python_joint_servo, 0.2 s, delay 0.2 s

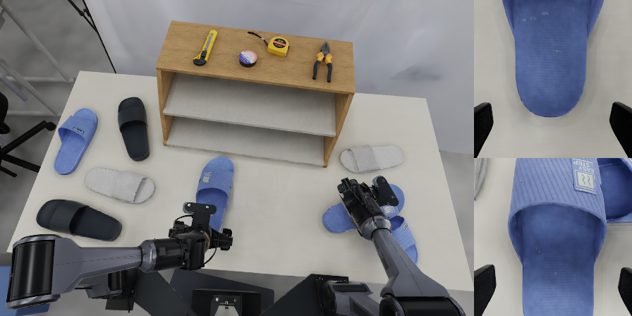R joints -2 80 -38 -32 50 92, 235 -360 109, 17 -41 -90, -93 -38 -1, 99. L joints -77 84 -43 23 51 -86, 134 76 93, 33 -1 -94, -5 -100 -1, 99. Camera 2 -4 893, 42 1 -91, 8 -100 3
right.servo_j([-0.043, 1.399, -0.662, -0.560, 0.874, 1.610])
right.gripper.move(0.099)
left.servo_j([-1.349, 1.469, -0.744, 0.410, 0.883, -1.497])
left.gripper.move(0.099)

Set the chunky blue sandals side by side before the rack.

right.servo_j([-0.060, 1.551, -0.531, -0.751, 0.635, 1.840])
left.servo_j([-1.274, 1.609, -0.636, 0.557, 0.621, -1.619])
